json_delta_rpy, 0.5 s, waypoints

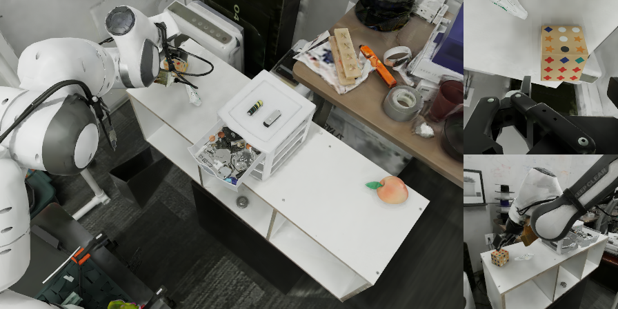R 704 364 405, 46 20 -86, -40 92 0, 82. Camera 215 -326 1333, 35 31 -89, 67 -75 0

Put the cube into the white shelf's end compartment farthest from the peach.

{"arm": {"position": {"x": 19.5, "y": 11.1, "z": -50.9}, "rotation": {"roll": 0.0, "pitch": -0.1, "yaw": -0.1}}}
